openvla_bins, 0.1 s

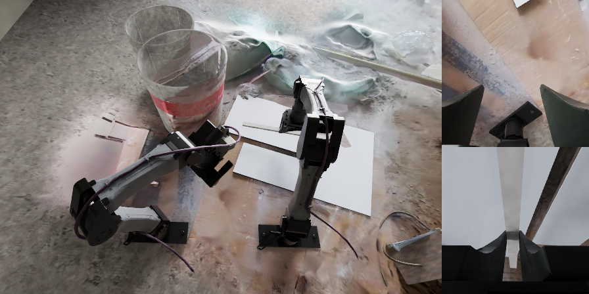R 258 -73 1004, 1 53 85, -22 83 -52, 18. L -45 90 830, 31 25 92, 67 62 -40, 86. Camera 896, -1 -53 -85

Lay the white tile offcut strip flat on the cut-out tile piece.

123 119 135 129 127 126 0 128 128 128 128 128 128 255
